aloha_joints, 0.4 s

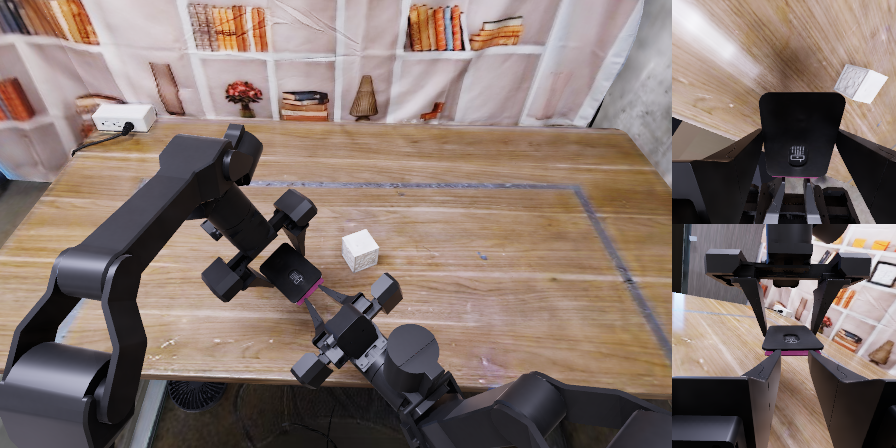R joints 38 116 39 75 -4 -20, 377 61 126, 74 67 -2, 64 -69 34, 24. L joints -9 122 112 -71 21 -54, 428 117 130, 7 -38 -92, 67 -67 33, 60. Camera 50 28 644, 68 1 -73, 2 -100 0
[-0.156, 2.134, 1.949, -1.246, 0.373, -0.935, 0.69, 0.668, 2.016, 0.675, 1.314, -0.066, -0.346, 0.28]

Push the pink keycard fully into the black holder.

[-0.156, 2.134, 1.949, -1.246, 0.373, -0.935, 0.23, 0.646, 2.018, 0.714, 1.266, -0.132, -0.355, 0.28]
